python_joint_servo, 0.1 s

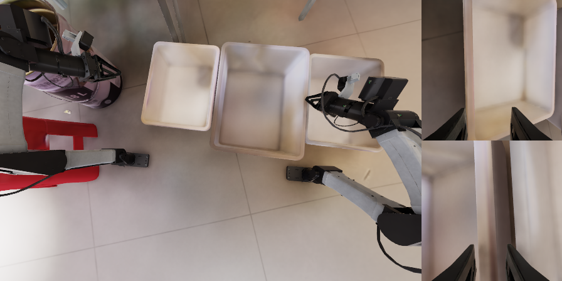R joints 3 70 52 -36 -23 25, 310 -365 166, 52 42 -74, -7 -84 -53, 30. L joints 4 86 94 -78 30 -5, 317 388 272, 33 -49 -81, -3 -86 51, 40. Camera 55 -1 715, 11 5 -99, 8 -100 -4
right.servo_j([0.057, 1.217, 0.899, -0.620, -0.401, 0.430])
right.gripper.move(0.030)
left.servo_j([0.071, 1.500, 1.636, -1.357, 0.532, -0.088])
left.gripper.move(0.040)

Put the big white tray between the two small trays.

right.servo_j([0.008, 1.138, 1.063, -0.840, -0.437, 0.380])
